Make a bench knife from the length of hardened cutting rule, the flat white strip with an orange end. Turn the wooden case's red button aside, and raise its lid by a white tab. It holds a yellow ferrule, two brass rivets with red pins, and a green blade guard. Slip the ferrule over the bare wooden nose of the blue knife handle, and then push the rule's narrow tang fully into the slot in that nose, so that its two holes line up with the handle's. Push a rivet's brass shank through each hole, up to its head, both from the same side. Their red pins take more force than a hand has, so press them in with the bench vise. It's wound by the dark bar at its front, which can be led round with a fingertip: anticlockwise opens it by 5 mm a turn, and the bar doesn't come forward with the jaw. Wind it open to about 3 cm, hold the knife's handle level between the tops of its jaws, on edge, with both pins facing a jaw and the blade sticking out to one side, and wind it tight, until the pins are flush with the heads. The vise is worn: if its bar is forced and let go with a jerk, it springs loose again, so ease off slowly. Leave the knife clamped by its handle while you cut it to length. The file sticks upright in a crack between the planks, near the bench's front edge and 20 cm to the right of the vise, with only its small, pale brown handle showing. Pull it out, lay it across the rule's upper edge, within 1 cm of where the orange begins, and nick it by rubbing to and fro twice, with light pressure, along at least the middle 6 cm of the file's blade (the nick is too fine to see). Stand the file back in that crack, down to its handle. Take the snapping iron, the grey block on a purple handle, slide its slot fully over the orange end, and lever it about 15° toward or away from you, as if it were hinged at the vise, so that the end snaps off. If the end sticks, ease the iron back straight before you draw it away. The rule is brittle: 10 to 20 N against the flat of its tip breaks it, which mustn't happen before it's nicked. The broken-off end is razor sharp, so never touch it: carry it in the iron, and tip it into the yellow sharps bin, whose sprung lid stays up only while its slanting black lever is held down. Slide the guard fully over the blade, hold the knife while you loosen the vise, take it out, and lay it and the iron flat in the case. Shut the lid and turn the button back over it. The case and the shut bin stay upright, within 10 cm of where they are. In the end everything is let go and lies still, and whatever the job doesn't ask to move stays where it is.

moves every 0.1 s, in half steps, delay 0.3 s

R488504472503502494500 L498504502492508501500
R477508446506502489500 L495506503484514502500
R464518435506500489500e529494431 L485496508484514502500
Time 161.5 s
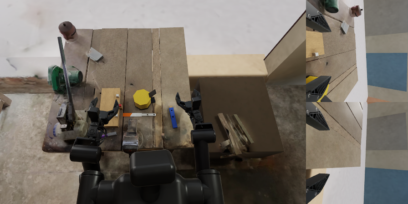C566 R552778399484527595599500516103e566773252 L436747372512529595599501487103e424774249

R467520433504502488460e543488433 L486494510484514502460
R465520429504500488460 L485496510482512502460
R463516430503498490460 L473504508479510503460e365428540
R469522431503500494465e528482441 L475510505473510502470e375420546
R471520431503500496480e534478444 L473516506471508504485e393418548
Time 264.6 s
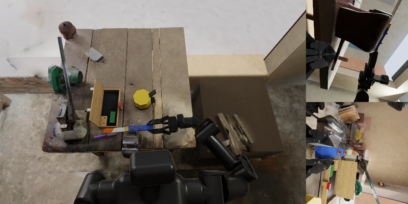C566 R491762330402520496494489599028e604753262 L490799299551483584580472446000e429758201

R494504485524502501490 L506422499507498519500e448458467
R495502489514502500490 L505448493505502511500
R498500488514500502490 L488448496501504510500
R498502488522500501490 L474440500500506518500
R496506485524502501490 L466422501501506522500
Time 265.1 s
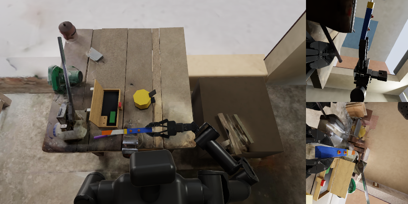C566 R489762326402520501495473596028e605753257 L494786299552483584582484445000e425752195

R497502490514502500490 L476452499500502514500e452452483
R498502488514500500490 L464462497497502510500e445452492
R495502489522500501490 L452466499494508515500
R496504485522500501490 L437454502494508517500
R497502490514502502490 L448466509497500510500
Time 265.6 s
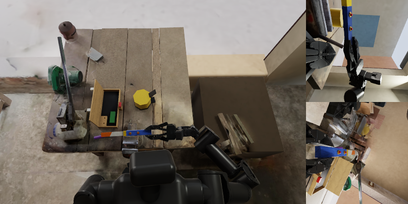C566 R488763323402519505496457590028e605753254 L489773299557492582582495442000e413739189

R497502490514502502490 L446474509497498506500
R496502487522500501490 L439490500493502507500
R494502485524500501490 L429486501493502509500
R497500494514502500490 L456492498495502505500
R497500492514502500490 L456504498494498501500
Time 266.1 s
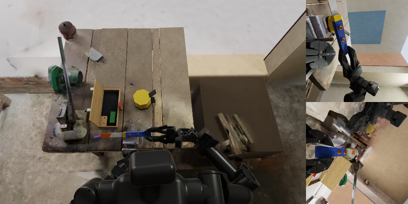C566 R487764321402518509497441581028e605753251 L476767300561502580580500439000e400725189

R497500490522502501490 L439512502492492497500
R496502483524500501490 L427520500492490499500
R497502492514500502490 L454516498496496501500
R497500492514502502490 L460528499496492497500
R495502489522502501490 L449540501497486494500
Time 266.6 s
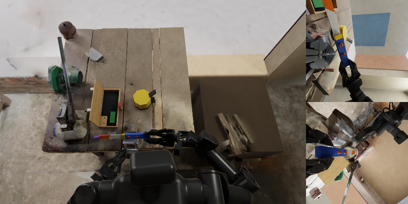C566 R486764318402516513497427568028e605753248 L461766301558507581581497442000e393716190

R494500483524500501490 L439550502495484493500
R497498492514500502490 L461530503497490495500
R499500492514502502490 L477540503499490496500
R497502490522502501490 L479556503499488494500
R494502485522500501490 L475572505497484492500
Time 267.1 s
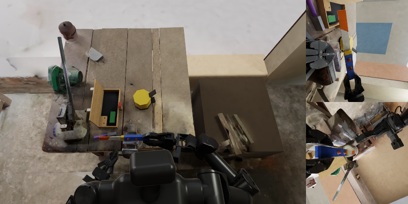C566 R485765315402513516498417555028e604754246 L449774300551508586586492450000e394718190

R497498492514500502490 L483542506501490494500e535544493
R496498487520502503490 L480524483500494498500e526516487
R494502483534502503490 L469518463500494498500
R491500475536502503490 L476534456496496499500
R493500479536502501490 L487542460494498499500
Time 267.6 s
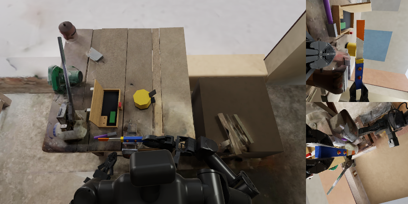C566 R485766313402510519499408540028e603755243 L444786300544506590590487457000e400727189

R493500479534502503490 L501548478494500499500
R496500483528502502490 L511552495494500499500
R496498485520500501490 L514544504
R497496492512500502490 L508524503
R499496496e491506491 L506518503498500500500
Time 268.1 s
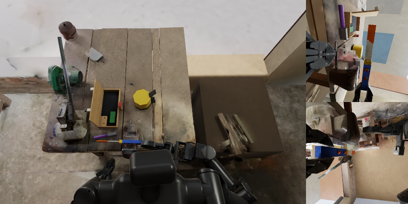C566 R483768308403502523500400508028e600756236 L441795292542509590590485460000e403729188

R500496498 L508522501
L508524501498500500500
L506518503
L506514501498500500500
L506514501
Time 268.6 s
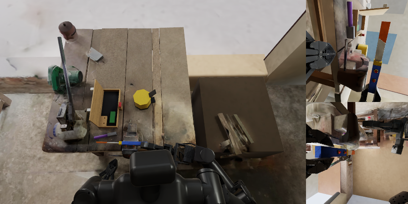C566 R483767307403500523500400501028e599757234 L443802292542511590590483460000e406734189

L504514501
L504516501
L504510501498500500500
L502504502
hold
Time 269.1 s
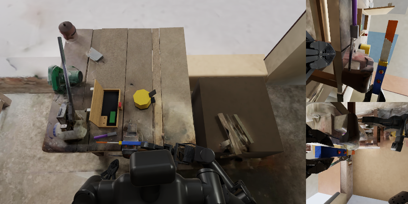C566 R483767307403500523500400501028e599757234 L445806292542512590590482460000e407737190

hold
hold
R499506496
R499510494
R499512494
R499514496
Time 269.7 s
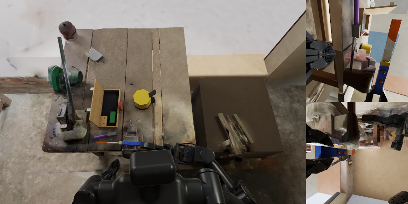C566 R483767307403500523500400500028e599757234 L445807292542512590590482460000e408737190

R499516494
R499512496
R499512496
R498514498
R498514500
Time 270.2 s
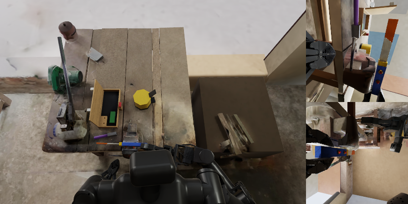C566 R482770306403500523501400500028e598757233 L445807292542512590590482460000e407737190

R500512502
R499506504
R499504504
R499502506
R501502508
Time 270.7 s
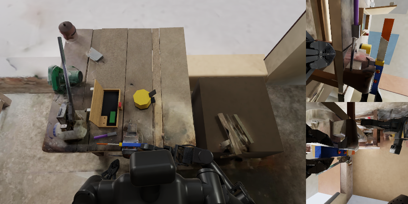C566 R482772306403500523501400501028e598758233 L445807292542512590590482460000e407737190

R501502508
R500500500
hold
hold
hold
